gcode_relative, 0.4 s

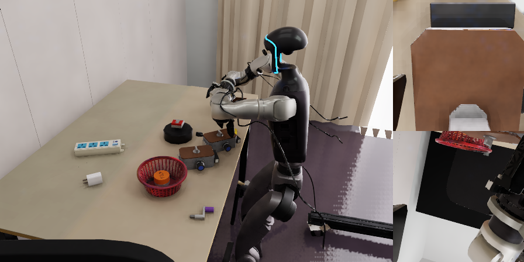R 304 -105 146, 16 95 -26, -97 11 -21, 81. L 223 -2 67, -19 -19 -96, -72 69 1, 81. Camera -97 1120 756, 32 -80 -51, -93 -37 0

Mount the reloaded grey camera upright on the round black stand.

T1 G91 G1 X0.0 Y0.0 Z0.0 A0.0 B0.0 C0.0 S81.8
T2 G91 G1 X-3.5 Y-3.9 Z-16.6 A0.0 B0.0 C0.0 S81.8
